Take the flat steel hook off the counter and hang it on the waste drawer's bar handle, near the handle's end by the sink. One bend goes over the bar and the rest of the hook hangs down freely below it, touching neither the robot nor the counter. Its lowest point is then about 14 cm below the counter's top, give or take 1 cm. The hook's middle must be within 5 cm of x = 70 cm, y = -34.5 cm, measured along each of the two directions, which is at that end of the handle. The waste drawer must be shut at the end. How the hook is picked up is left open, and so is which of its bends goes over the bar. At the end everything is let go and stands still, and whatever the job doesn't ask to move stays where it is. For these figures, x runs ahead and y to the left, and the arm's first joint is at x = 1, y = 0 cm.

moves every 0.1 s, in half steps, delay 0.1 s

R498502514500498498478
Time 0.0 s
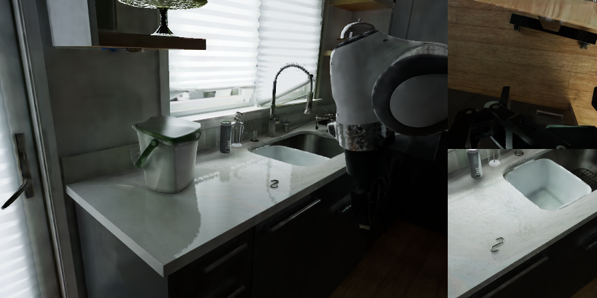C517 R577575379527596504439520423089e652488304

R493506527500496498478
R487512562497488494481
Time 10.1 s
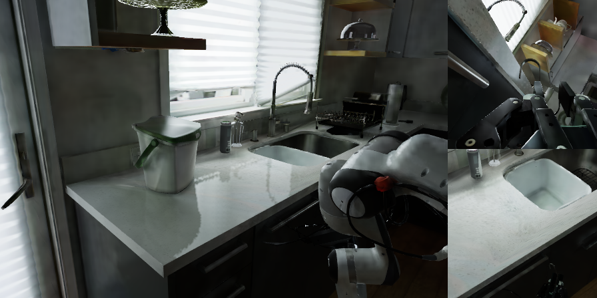C517 R611627505513453587574447460024e580553393

R455486533515494492490
R460484525513496492490
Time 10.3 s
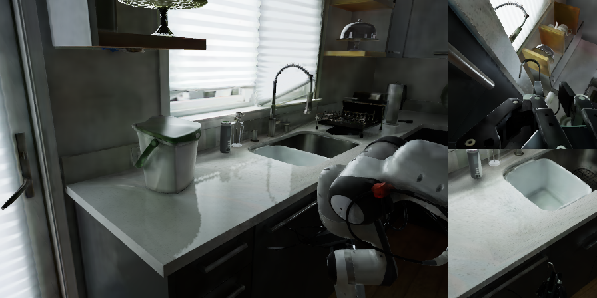C517 R610627506512451586575447460024e580556393

R462482522513496492490
R464482520513496492490
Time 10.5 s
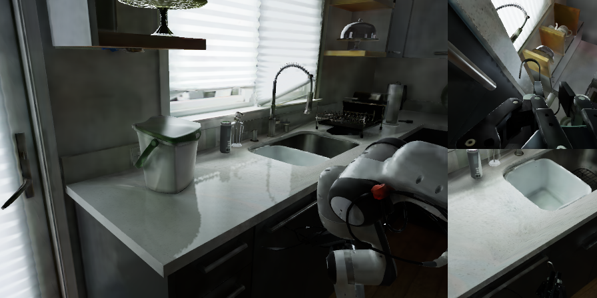C517 R610627507511451586575447460024e580557394

R464484520513496492490
R468488518509498495490
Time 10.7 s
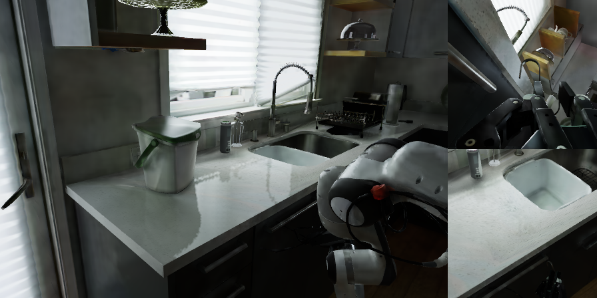C517 R609627507510449586574446459024e580557394

R475492515508498497490
R483494510
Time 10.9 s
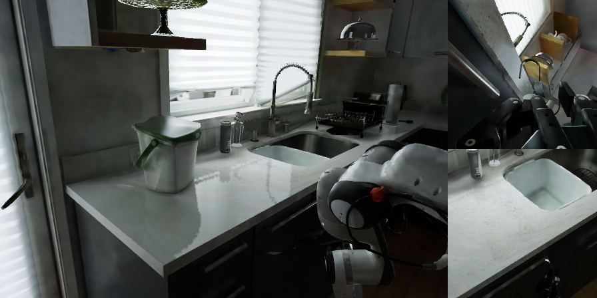C517 R607626508509447584573446459024e580559394

R491496505
R496498500
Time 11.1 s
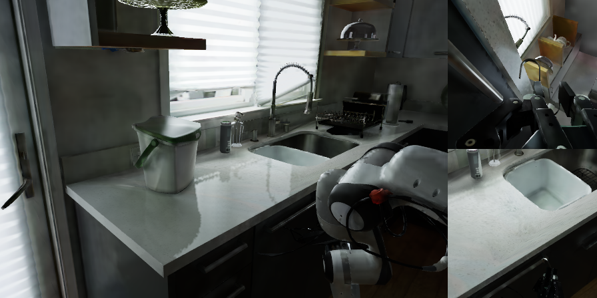C517 R606626509508446584573446458024e580560394

hold
hold
